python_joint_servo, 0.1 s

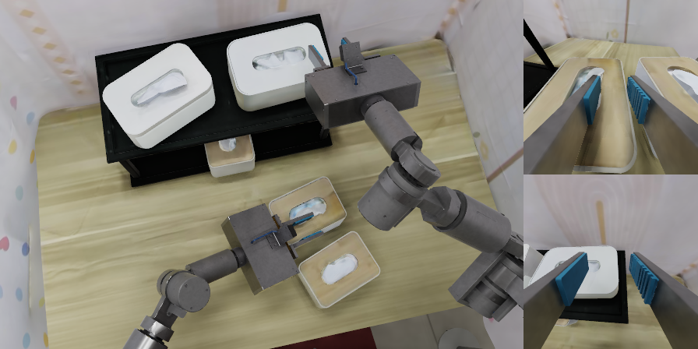R joints 142 -96 42 83 -7 -80 -129, 597 -178 329, 86 5 -50, 3 -100 -6, 48. L joints -94 -104 132 -73 -48 39 64, 364 -102 83, 19 -89 -41, -98 -20 0, 31. Camera 210 37 1063, 27 -7 -96, -25 -97 0
right.servo_j([2.486, -1.676, 0.737, 1.447, -0.129, -1.401, -2.259])
right.gripper.move(0.048)
left.servo_j([-1.646, -1.815, 2.301, -1.281, -0.837, 0.684, 1.125])
left.gripper.move(0.031)

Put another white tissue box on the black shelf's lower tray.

right.servo_j([2.489, -1.676, 0.741, 1.452, -0.126, -1.400, -2.260])
right.gripper.move(0.047)
left.gripper.move(0.000)
